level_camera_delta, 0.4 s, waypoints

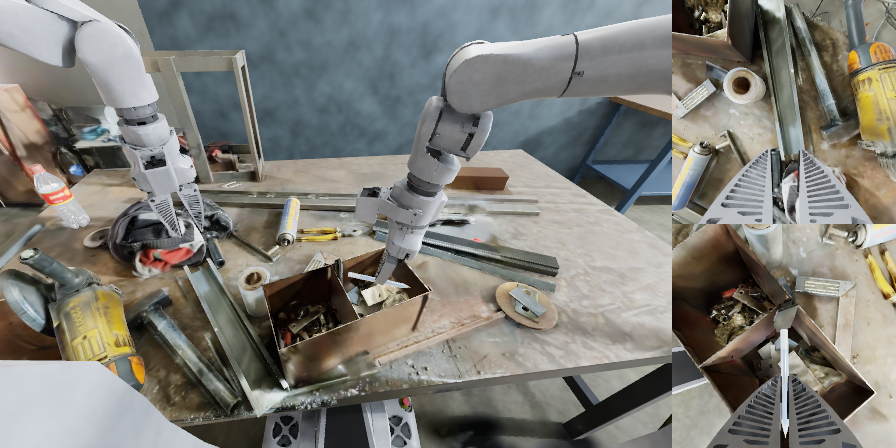R 99 461 385, -17 99 4, 27 0 96, 7. L -325 386 463, -3 100 5, -87 0 -49, 34. Base. Camera 620, 0 63 78, 100 -1 0

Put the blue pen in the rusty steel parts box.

R495552498499500501493 L500500500500500500501 B500500500
